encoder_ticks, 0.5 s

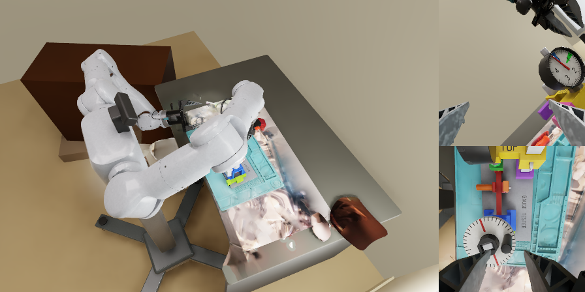R joints 37 -78 -46 -84 69 41 56, 435 -41 229, 0 0 -100, 100 -1 0, 33. L joints 60 -10 3 -117 5 -22 66, 363 192 205, 87 -43 24, -19 -75 -64, 82. Camera 68 -577 1118, 26 51 -82, 89 -45 0
2470,1157,1520,1092,2836,2511,2684,33,2734,1934,2088,716,2104,1799,2794,82

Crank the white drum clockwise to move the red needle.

2434,1160,1519,1083,2840,2514,2638,32,2734,1934,2088,716,2104,1799,2794,82
